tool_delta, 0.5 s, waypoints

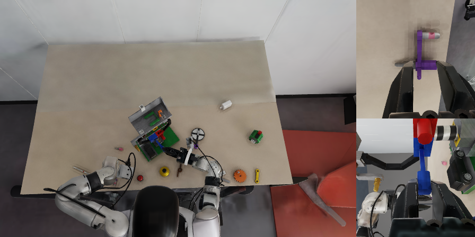R -49 1002 268, -94 1 33, 1 100 0, 14. L -280 1040 156, -21 97 -13, -8 -15 -99, 24. Camera 1092, 1 92 38, 100 -1 0

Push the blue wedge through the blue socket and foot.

R502501504500499501486 L500500500500500500501
